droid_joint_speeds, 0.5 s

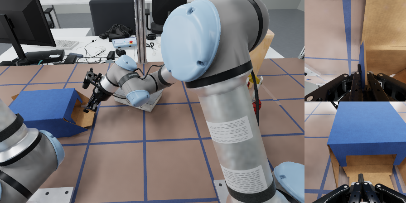R joints 124 -54 100 -162 -55 -50, 434 255 89, -2 68 -74, 100 3 0, 0. L joints -27 -110 -113 -89 71 -23, 346 574 66, 0 -70 -72, 100 4 -4, 4. Camera -168 -14 644, 76 -4 -65, -5 -100 -1

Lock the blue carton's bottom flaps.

[0.19, 0.08, 0.20, -0.40, -0.09, 0.20, 1.00, 0.00, 0.00, 0.00, 0.00, 0.00, 0.00, 1.00]
